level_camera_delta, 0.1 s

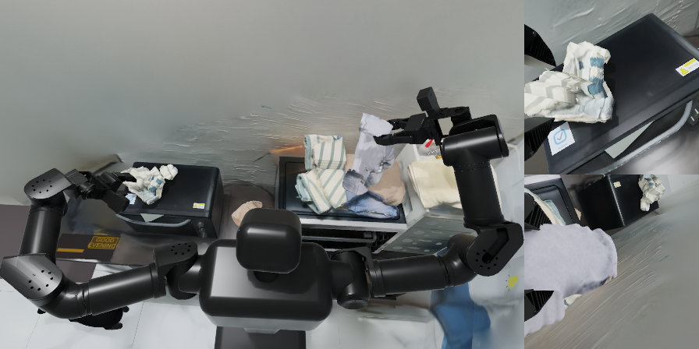R 396 716 603, -66 65 38, 51 0 86, 44. L -493 960 531, 17 87 46, -57 47 -67, 54. Camera 1421, 2 85 52, 100 -2 0

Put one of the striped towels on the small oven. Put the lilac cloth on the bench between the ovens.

R500500500500500500456 L499493500500500500501
